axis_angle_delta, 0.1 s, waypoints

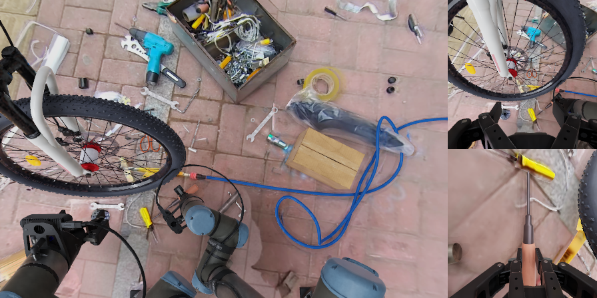R 399 178 27, 19 28 -94, 77 56 33, 25. L 374 367 434, 49 1 -87, 0 -100 -2, 87. Camera 424 33 1199, 13 0 -99, -2 -100 0

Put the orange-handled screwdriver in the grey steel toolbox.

right position: -0.1 -0.9 1.9; rotation: 0.08 0.08 0.99 0.5; gripper: 0.0
